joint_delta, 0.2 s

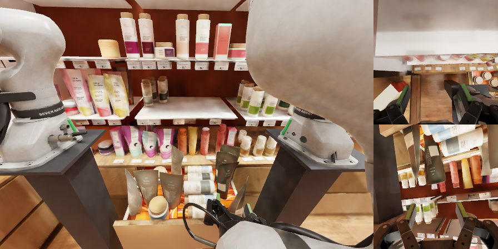R joints 118 64 21 -94 -40 84 8, -198 -144 478, 87 -26 -41, 33 94 10, 77. L joints 27 -86 32 -157 15 97 39, 137 683 956, 49 -1 -87, 1 -100 2, 91. Camera -427 -3 851, 89 -3 -46, -2 -100 1

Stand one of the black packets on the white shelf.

R539636482631520450481499
